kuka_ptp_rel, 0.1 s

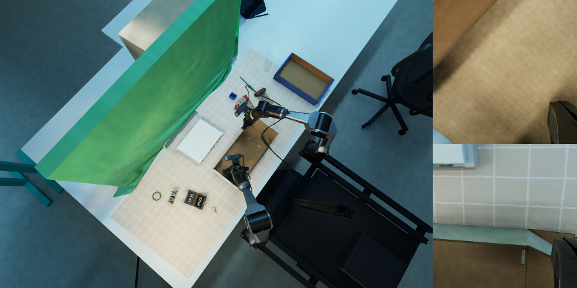R joints 18 112 -91 5 61 14, 414 -147 113, 18 14 -97, 5 -99 -13, 0. L joints -37 107 -61 -2 37 12, 301 86 15, 13 -13 -98, -69 -72 0, 0. Camera 319 238 1218, 13 -16 -98, -78 -63 0

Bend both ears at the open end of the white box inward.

R: PTP_REL {A1 -0.36, A2 0.53, A3 0.95, A4 0.15, A5 -1.37, A6 -0.55}
